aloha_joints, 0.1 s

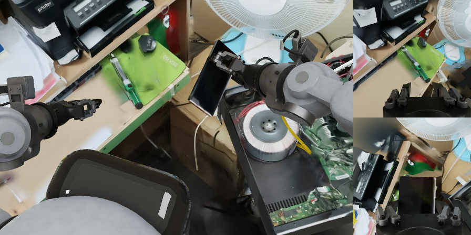R joints -136 -51 84 102 161 -5 10, 556 16 199, 43 61 -67, 4 -75 -66, 77. L joints 35 8 28 -138 -118 -5 -35, 399 278 165, 69 -14 -71, 16 -93 33, 46. Camera -9 -58 1042, 44 14 -89, 30 -95 0
[0.614, 0.144, 0.497, -2.405, -2.066, -0.082, -0.616, 0.51, -2.376, -0.893, 1.474, 1.786, 2.809, -0.079, 0.175, 0.85]

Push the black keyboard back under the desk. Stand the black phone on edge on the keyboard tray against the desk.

[0.605, 0.154, 0.484, -2.405, -2.035, -0.038, -0.549, 0.49, -2.459, -0.872, 1.539, 1.804, 2.803, -0.010, 0.153, 0.72]
